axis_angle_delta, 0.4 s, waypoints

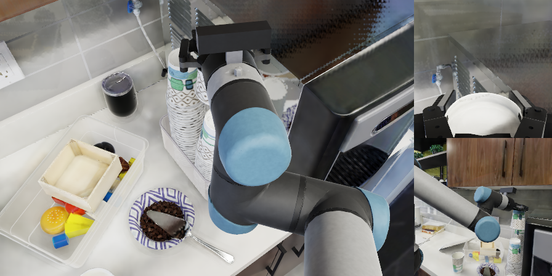R 547 -300 461, 86 -43 -25, -45 -89 0, 52. Camera 145 -5 895, 46 -32 -83, -57 -82 0

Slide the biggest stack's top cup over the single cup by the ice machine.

position: -7.9 -0.5 -3.5; rotation: 0.39 0.59 0.71 0.7; gripper: 5.2
